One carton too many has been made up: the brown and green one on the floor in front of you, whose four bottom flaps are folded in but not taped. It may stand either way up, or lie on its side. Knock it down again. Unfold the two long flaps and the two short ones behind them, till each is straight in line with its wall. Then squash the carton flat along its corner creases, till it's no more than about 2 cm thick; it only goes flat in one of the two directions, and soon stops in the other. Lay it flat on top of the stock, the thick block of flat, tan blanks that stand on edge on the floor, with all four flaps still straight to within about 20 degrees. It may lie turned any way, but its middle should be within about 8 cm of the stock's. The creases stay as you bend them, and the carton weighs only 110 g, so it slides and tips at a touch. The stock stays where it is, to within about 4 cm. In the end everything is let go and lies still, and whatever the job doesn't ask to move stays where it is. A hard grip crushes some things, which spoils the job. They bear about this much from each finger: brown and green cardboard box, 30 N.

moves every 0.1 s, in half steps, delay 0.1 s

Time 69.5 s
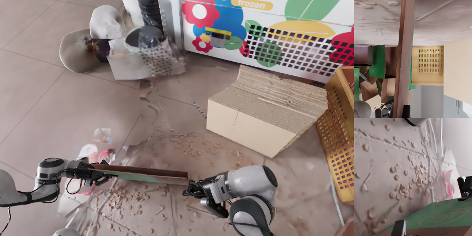C560 R481717281421561496441426533000e577677171 L399740309599513489512500599005e327629252

R506498495 L501482492
R506498495 L502482493
R506498495 L502486493
R508500497 L502490496
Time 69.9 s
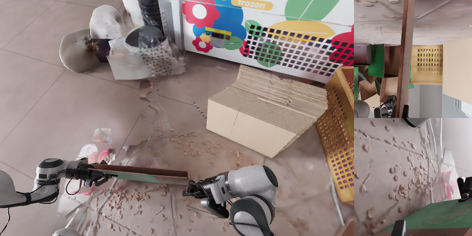C560 R481717281421561495441426532000e577676171 L399738308599512490510500599005e328628252

R509502499 L502494496
R507502500 L502496499
hold
hold
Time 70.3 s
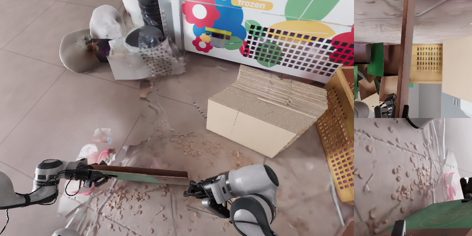C560 R482717281422562494440426531000e576673171 L399738307599512490510500599005e329627251

hold
R496498501
R496498501
R496498501
R496498501
R496498501
R496498501
R496498501
R496498501 L502506526484494499494
R496498501 L505510548468488501514
R497498500 L507518567455484503500
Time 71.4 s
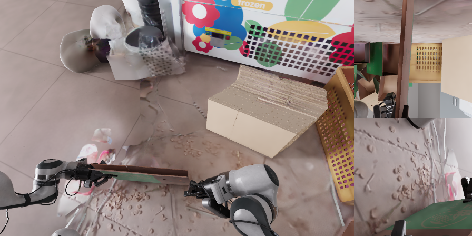C560 R482717281422562494440426531000e576673171 L399737309599511492508504600005e329628252

L509530577450482502500
L509542580445480503493
L508550579444480501486
L506552572442478498488
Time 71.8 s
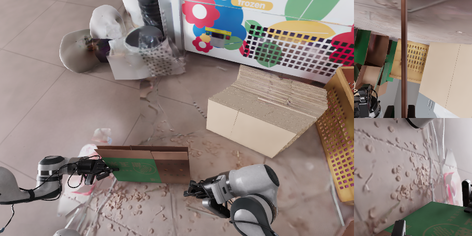C560 R482717281421561495440426531000e576673170 L401738319599511498499528596007e328630255

L503550569443478497500
L503548565442476495500
L504544564444476494500
L504538559444476494500e499528536
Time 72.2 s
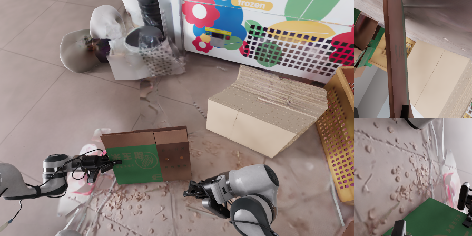C560 R482717281421561494440426531000e576673170 L401742328599508507490552585006e327634259

L504536556445474493494e504524532
L504532554447474492514
L502530550447472492500
L502526543447474489500
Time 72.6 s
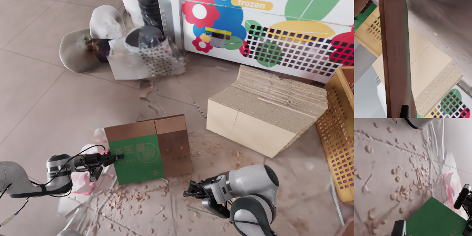C560 R482717281421561494440426531000e576673170 L402743336598506518483571569012e327636262

L502528536446474487494
L504526526447474484485
L505526521445474483487
L506524515446476480500
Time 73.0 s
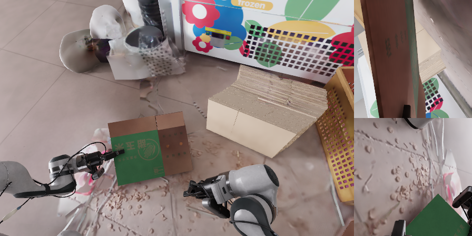C560 R482717281421561494440426531000e576673170 L402743342595503530482586548005e327637262

L505520514445478478500
L506504508447484472500
L504492502451488467500
L503478498453490460494
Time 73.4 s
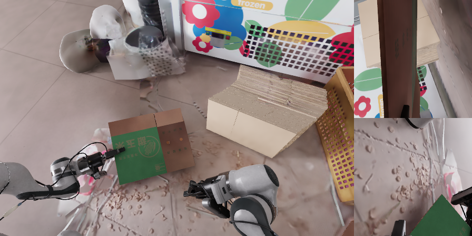C560 R482717281421561495440426531000e576673170 L402743344592501539488596526006e326637262

L502468496455490456514
L501448494462492451500e486508491
L501432494468496449500e485506489
L502406496480502445494
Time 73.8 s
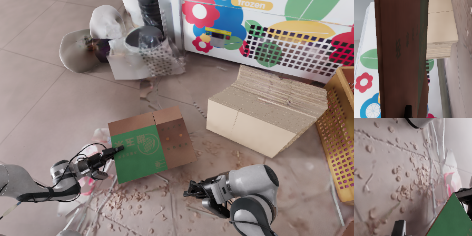C560 R482717281421561495440426531000e576673170 L402736344589489544508599510020e325637261

L502386496488506442485
L509374496493506446486
L516372495495508452500
L532378496494508468500
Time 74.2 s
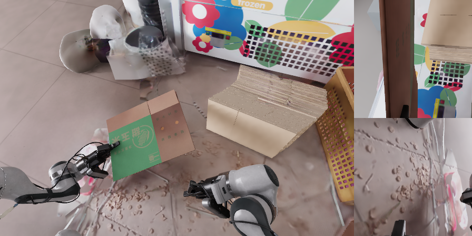C560 R482717281421561495440426531000e576673170 L403718344585467542532594508006e325636258

L542378494493508480500
L553378491491510491500
L559378486490510497495e611388459
L561382482490512503514e633382452
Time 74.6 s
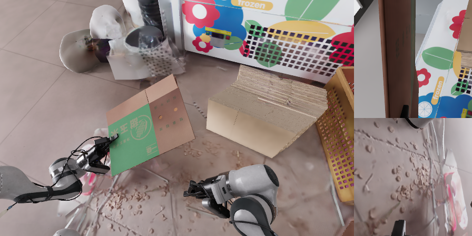C560 R482717281421561495440426531000e576673170 L409700346582458540542590509005e330629255

L563384481491512504500
L546422481489510505500
L527460483490508507494
L507488485491504504486
